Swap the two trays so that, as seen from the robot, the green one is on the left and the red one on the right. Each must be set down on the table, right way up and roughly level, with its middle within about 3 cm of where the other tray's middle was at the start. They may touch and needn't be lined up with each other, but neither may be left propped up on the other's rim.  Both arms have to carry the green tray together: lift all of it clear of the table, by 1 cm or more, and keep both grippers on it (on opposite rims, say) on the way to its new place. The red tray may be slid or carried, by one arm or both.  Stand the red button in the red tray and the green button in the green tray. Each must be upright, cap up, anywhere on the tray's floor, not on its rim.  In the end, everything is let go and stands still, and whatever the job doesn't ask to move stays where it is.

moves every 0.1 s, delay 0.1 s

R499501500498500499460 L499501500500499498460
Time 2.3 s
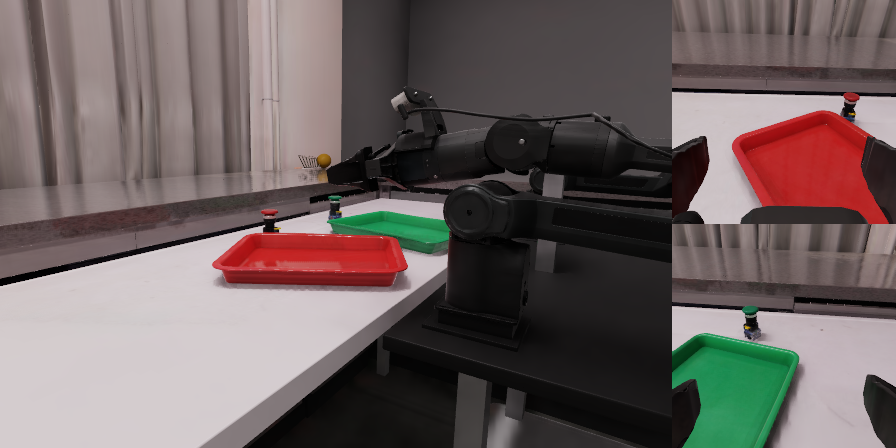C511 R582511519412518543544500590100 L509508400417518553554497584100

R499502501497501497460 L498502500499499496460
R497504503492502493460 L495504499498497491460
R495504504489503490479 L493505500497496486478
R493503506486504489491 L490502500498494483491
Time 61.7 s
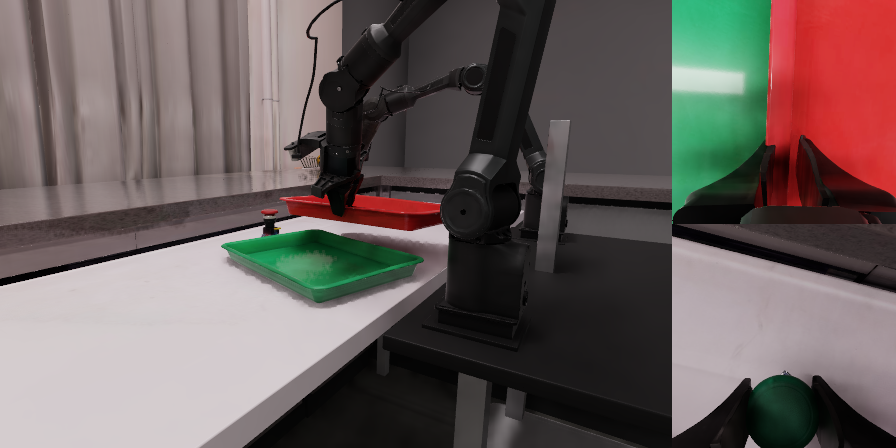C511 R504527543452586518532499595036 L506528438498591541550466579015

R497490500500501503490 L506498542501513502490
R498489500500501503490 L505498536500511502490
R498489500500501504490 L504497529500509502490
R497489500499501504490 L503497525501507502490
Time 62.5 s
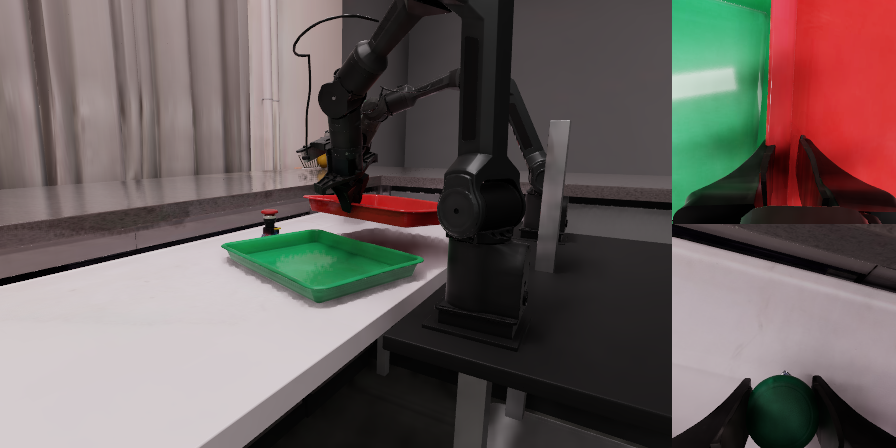C511 R504527543452586518532499595036 L510529455507592539565466568015

R497490500499501503490 L499495513501503502490
R497490500499501503490 L500495514501503502490
R497490500500501504490 L500496514501503502490
R498490500500501503490 L499495512501503502490
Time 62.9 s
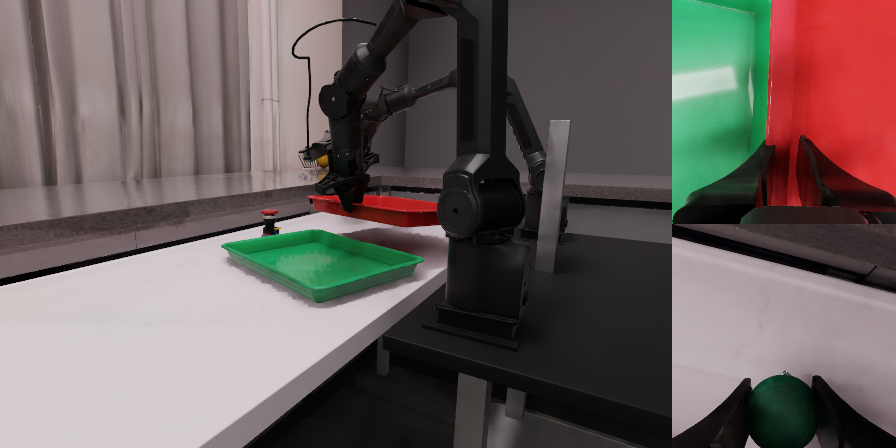C511 R503527543452586518532499595036 L511529457508592538568466566015

R498490500500501503490 L498495510502501502490
R497490500499501503490 L497494508502501502490
R498490500499501503490 L497493507502501503490
R498490500499501503490 L496493507502501503490
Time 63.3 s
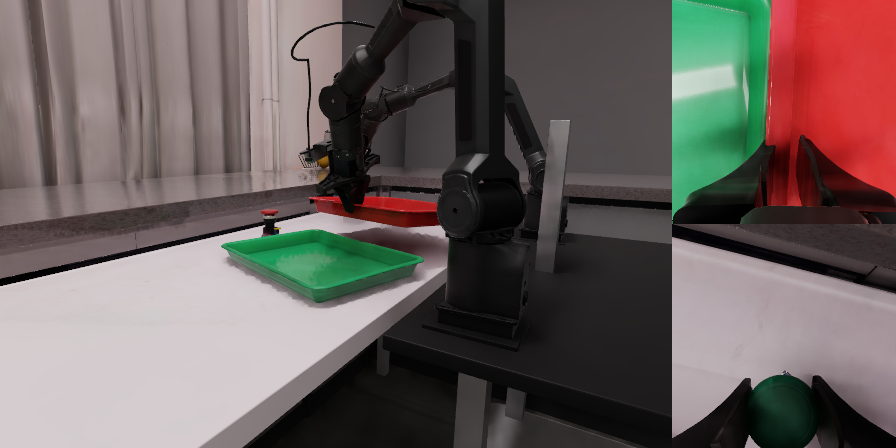C511 R503527543452586518532499595036 L512530458510592538569466565015

R498490500500501503490 L497493507502500503490
R498490500500501503490 L496493507502500503490
R498490500500501503490 L496493507502500503490
R498490500499501503490 L496493507502500502490
R497490500499501503490 L496493507502500502490
R497490500499501503490 L496493507502500502490
R498490500500501503490 L496493506502500503490
R498490500500501503490 L496493506502500503490
R498491500500501503490 L497494505502500502490
R498491500499501503490 L497495505
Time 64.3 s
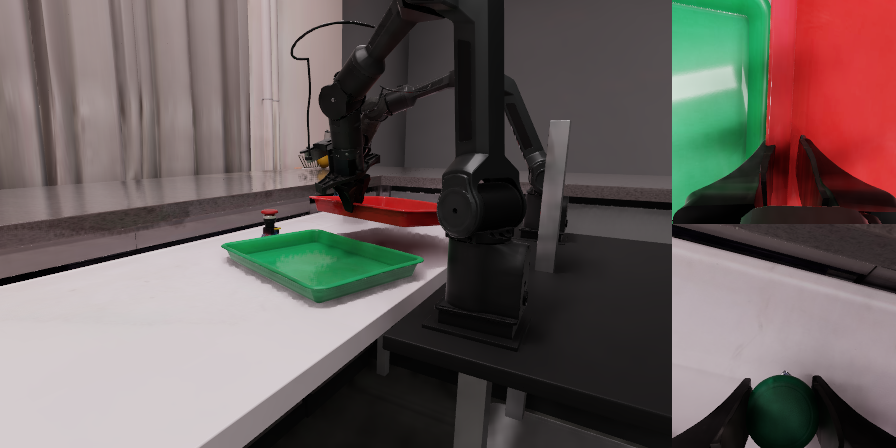C511 R503527543452586518532499595036 L512530459509592538569467564015

R498491500499501503490 L497495505
R498490500499501503490 L497495505
R498491500500501503490 L497495505
R498491500500501503490 L497495505
R498491500500501503490 L498495504
R498491500499501503490 L498497503
R498491500499501503490 L499498502
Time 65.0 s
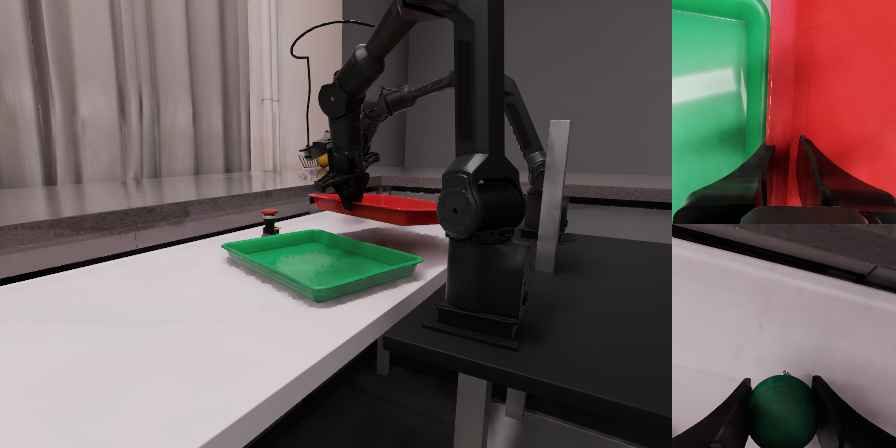C511 R503527543452586518532499595036 L511529459509592539569467564015

R498491500500500503490 L499498502
R498491500500501503490 L499498502
R498492500500501503490 L499498502
R498492500499501503490
R498493500
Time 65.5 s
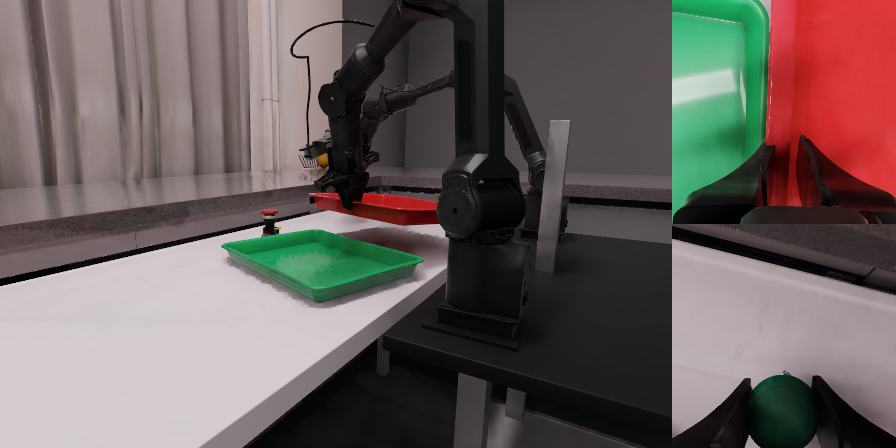C511 R503526543451586518532499595036 L511528460509592539570467564015

R498493500
R498493501
R498493501
R498493501
R498493500
R498493500
R498494501
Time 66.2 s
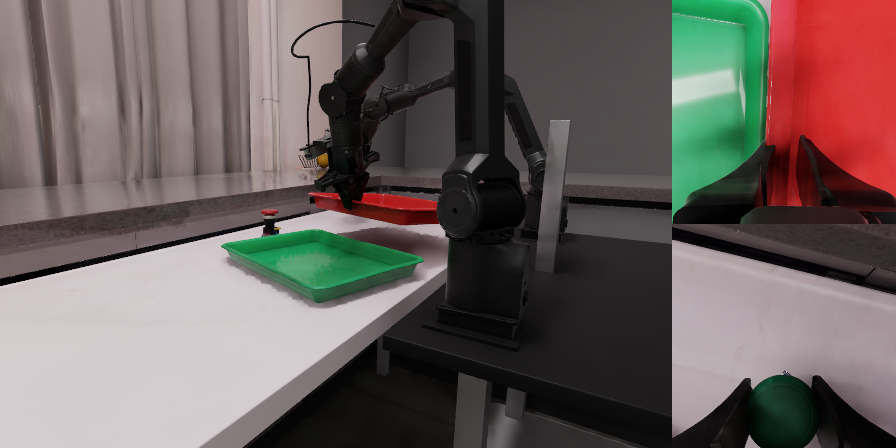C511 R503526543451585517532499595036 L511528460508592539569467564015

R498494501
R498494501
R498495501
R498495501
R498495501
R498494500
R498494500
R498495501
R499496501
R499496501
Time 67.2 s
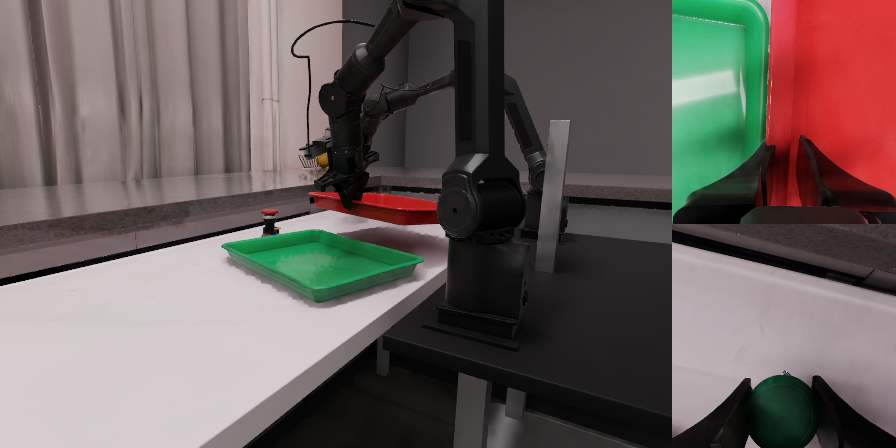C511 R503525543451585517533500594036 L511528460508592539569467564015

R498496500 L502500506501501500490
R498496500 L504501511502502500490
R499496500 L509502524504506499490
R499496500 L512504535505509497490
R498496500 L512504533504508496490
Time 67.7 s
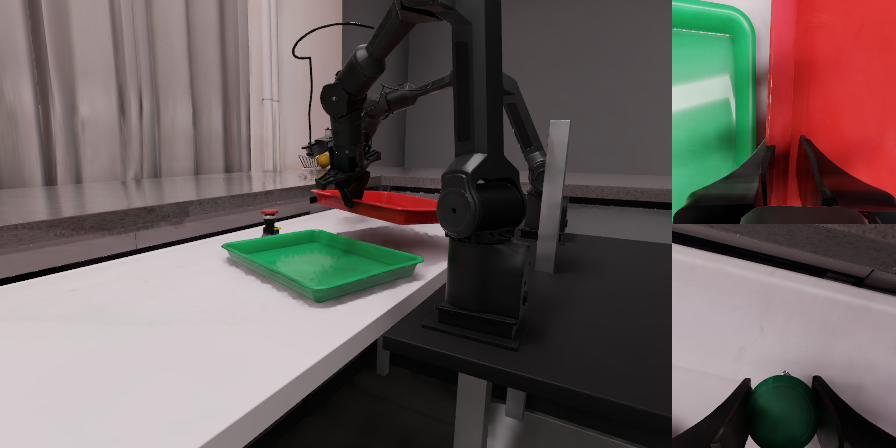C511 R503525543450585517533500594036 L512528464509591541572466560015

R498497500 L514503534504508496490
R499497500 L516502536503509496490
R499497500 L517501535502510497490
R499497500 L517505535501511497490
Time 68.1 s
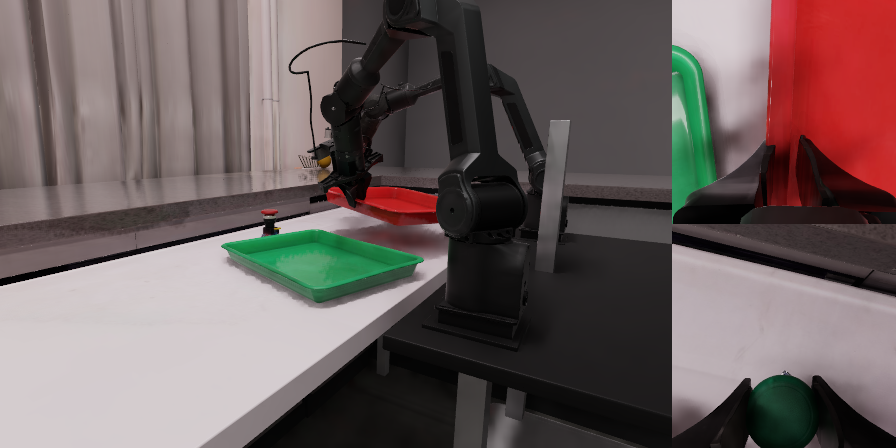C511 R503525543450585517533500594036 L514530477514589544577462551015

R499497500 L517508536500512497490
R499497500 L514508529500511498490
R499498500 L511518517500507498490
L508528505500503498490
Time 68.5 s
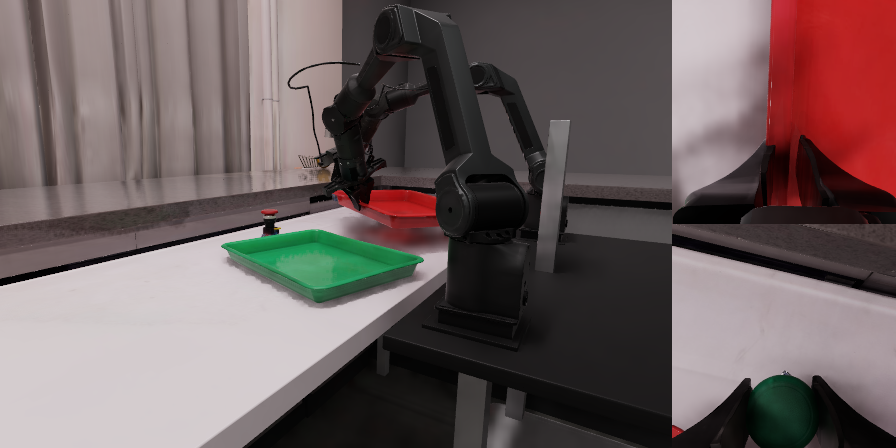C511 R503525543450585518533500594036 L518534488520588542582462542015

L506525501
L504519500
L504513500
L504509500
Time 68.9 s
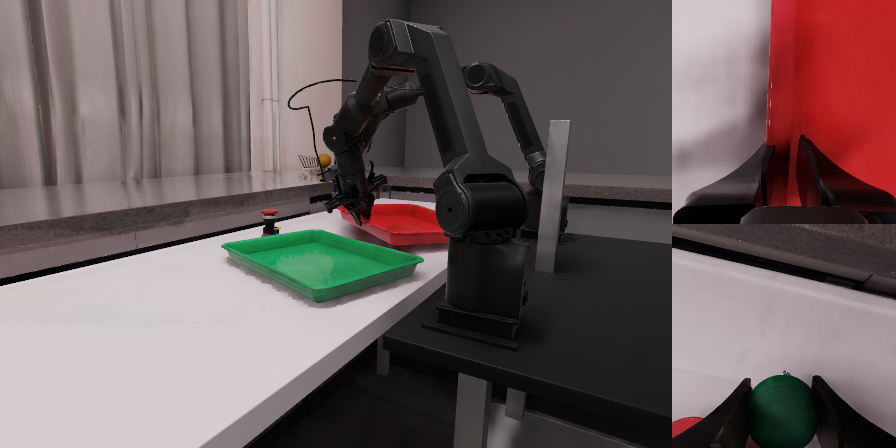C511 R503525543449584517533500594036 L518543489521589541583462541015

L505509499
L505506498
L504505498500501499490
L502503497499502500530
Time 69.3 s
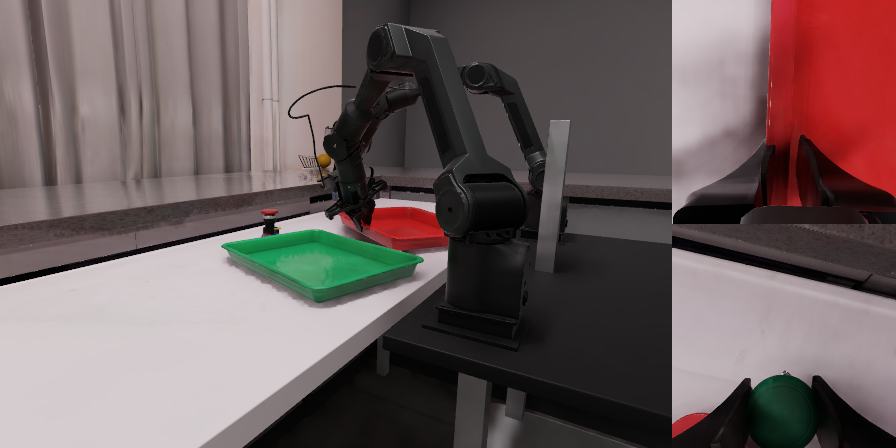C511 R503525543449584518533500594036 L519546489521588542581460542015

L500502496499503502530
L500498495499503502523
L500493495500503501500
L496486495
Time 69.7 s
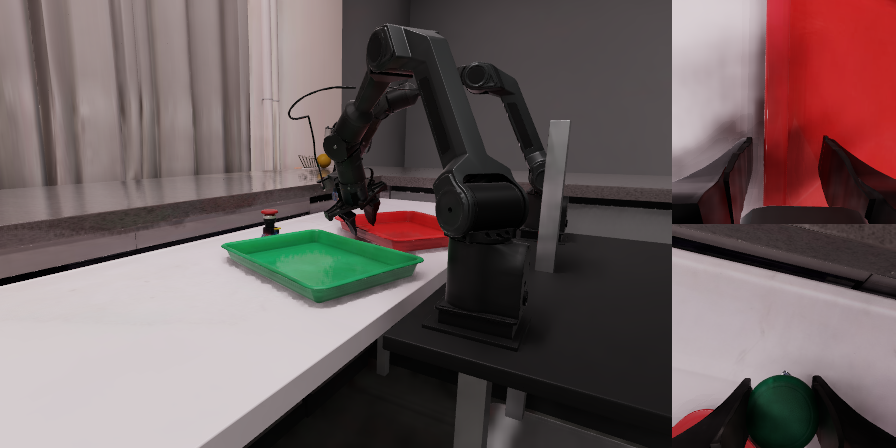C511 R503525543449584517533500594036 L519546489521588542582461542044

L493479495
R499500494500499500490 L487469491500502501528
R499500488500497500490 L482463485499501501528
R498500486500497500490 L482465483499500500514
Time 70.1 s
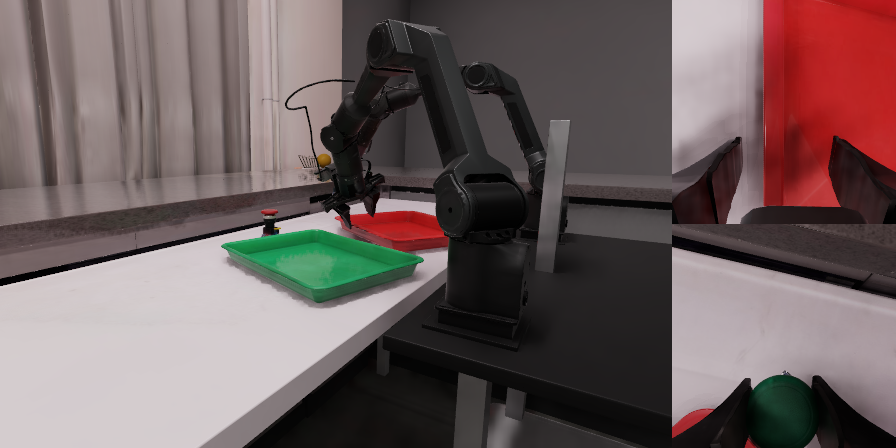C511 R503525543449584517533500594036 L516540489520588543583462541064

R497500475500495500490 L477475478498497502500
R495500464500493500490 L472484472497494504500
R495500457500491500490 L467489468497492506500
R495500454500491500490 L466493465496491506500
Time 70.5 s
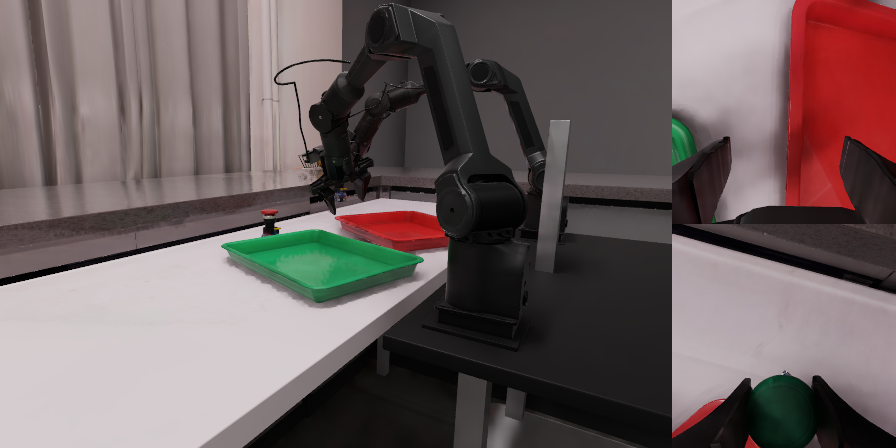C511 R503524536449584515528500596036 L508532484515589544582464545071

R495500453500491500490 L464493466497491506500
R495501453500491500490 L463493467497491506500
R496501467500493500490 L474496476498494504500
R497501467501493500490 L475497476498494504500
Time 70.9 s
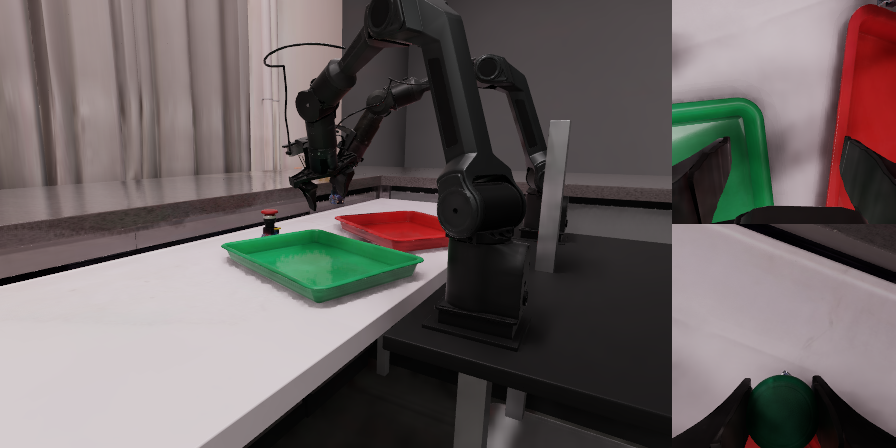C511 R501524522447584509517500598036 L497529476505590542579470554071

R497502463500493500490 L472497474498494505500
R496502457500492500490 L467496470498493506500
R497502467500494500490 L474497476498494505500
R497502467501493499490 L473497475498493506500
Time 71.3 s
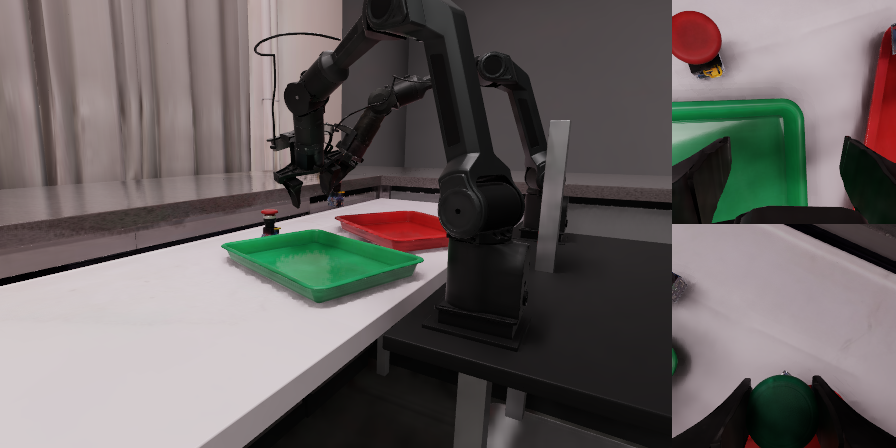C511 R500524510446584504510501600036 L488527469498591542576474560071

R497502464501492499490 L470497473497492507500
R496502458501491499490 L466496469497491508500
R497502467501493499490 L473498475498493506500
R497502467501493499490 L473498475498493506500
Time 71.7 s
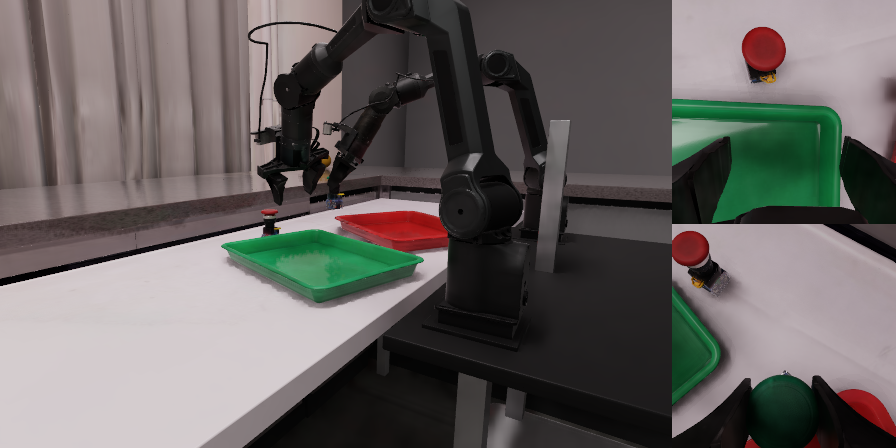C511 R500524499446584500501501600036 L480525462489591540572480566071

R496503464501493499490 L470497474498493507500
R496504458501492499490 L464496470497491508500
R497505468501493499490 L472497475498493506500
R498508467501493498490 L471495476498493507500
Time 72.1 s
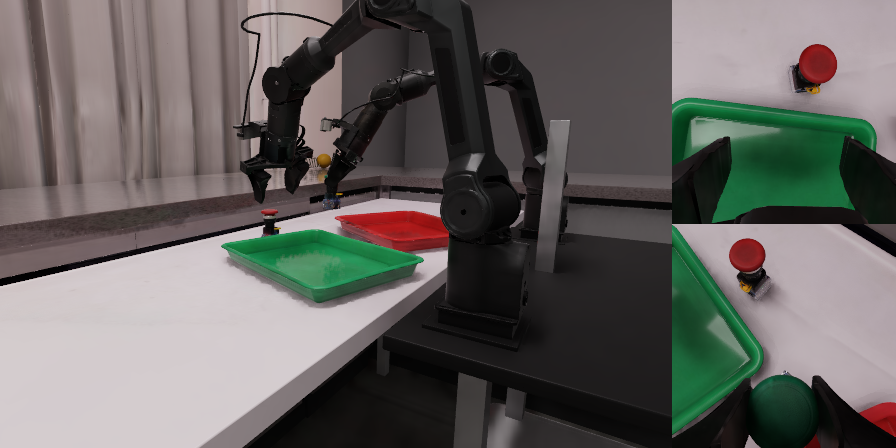C511 R499522488444583495494501600036 L471523456481591538567484573071

R497508465502493498490 L468492476499493508500
R496508459502491498490 L461489473499492510500
R498508467502493498490 L468490478499494509500
R498507466501493497490 L467491477498494509500
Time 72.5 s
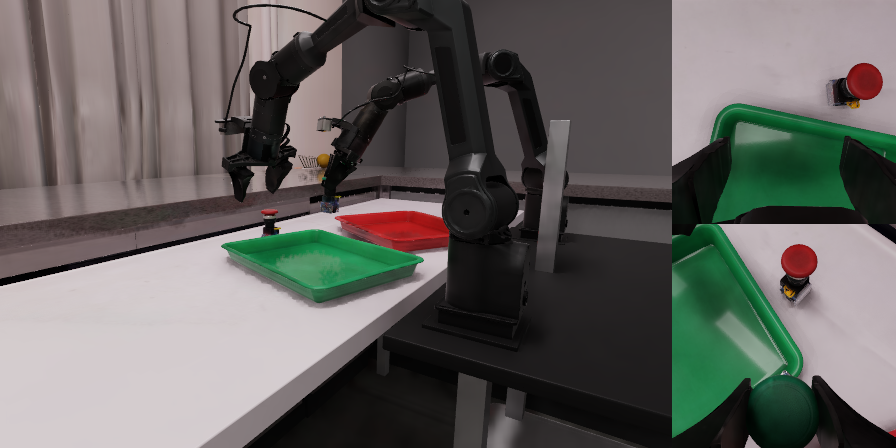C511 R498522477445583491486501599036 L463522449473590535561488578071

R497507462501492497490 L465493475498493508500
R496507458502491498490 L460493471497492509500
R499507467502493498490 L469497477498494507500
R499507466501493498490 L469497477497493507500
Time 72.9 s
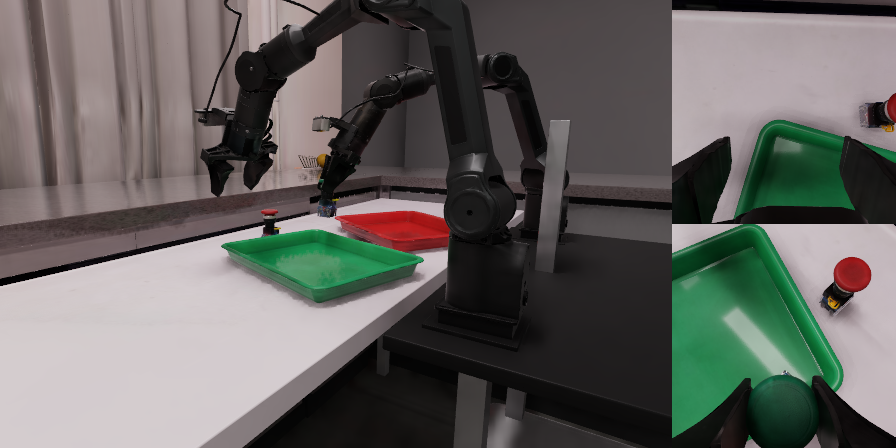C511 R496523465446583487478501597036 L454519443465588532555492583071

R499506464501493498490 L466497475497493507500
R497506463502493498490 L463495473498492507500
R499506473502495498490 L471496478498495506500
R501505480501496498490 L475496481498495506500
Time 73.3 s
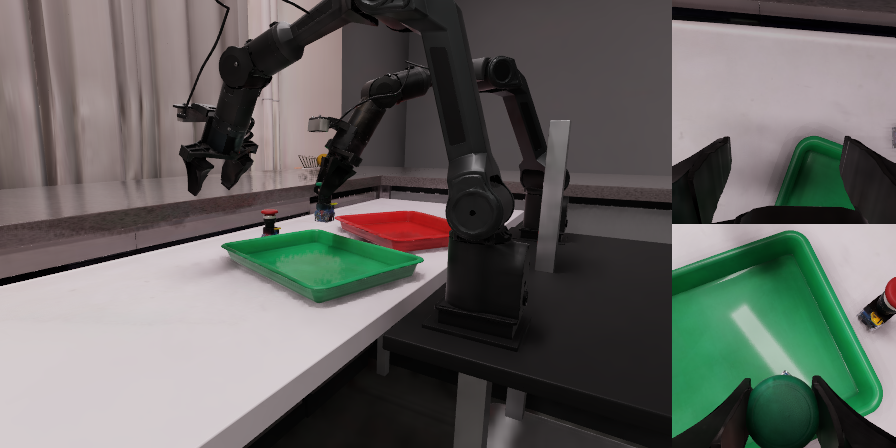C511 R495523455447583483470501596036 L445518436459587528548495587071

R501505488501497499490 L477496483498496506500
R500504492 L477496483498496506500
R500504491 L478496483498496506500
R499503491502498499490 L480496484498497506500
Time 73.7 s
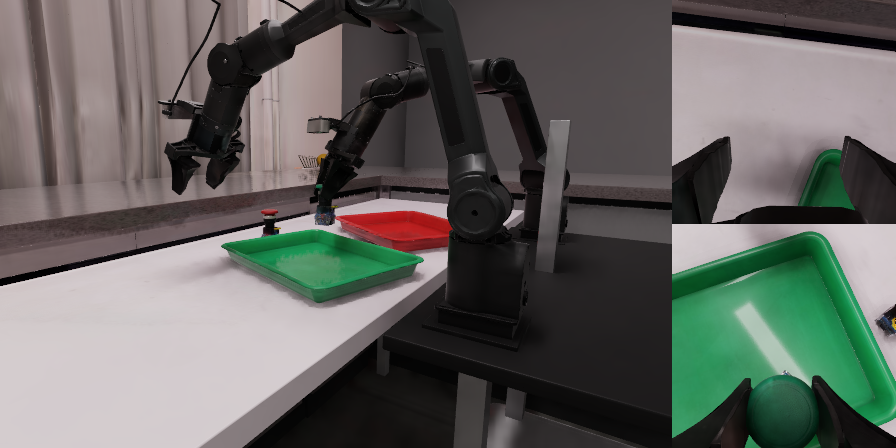C511 R496524451448584482468501595036 L440517433456586525544496590071

R499503491 L482496487498498505500
R500503493 L485496489498498505500
R501504495 L486497489498498505500
R501504497 L486498489498498504500
